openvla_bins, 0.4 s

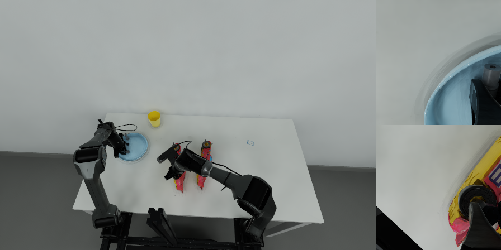R -54 209 918, -20 37 91, 74 -55 39, 20. L -362 151 1123, 13 61 78, -4 -78 62, 14. Camera 1023, -1 -57 -82

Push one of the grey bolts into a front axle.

128 132 134 128 128 128 20 128 128 128 128 128 128 8
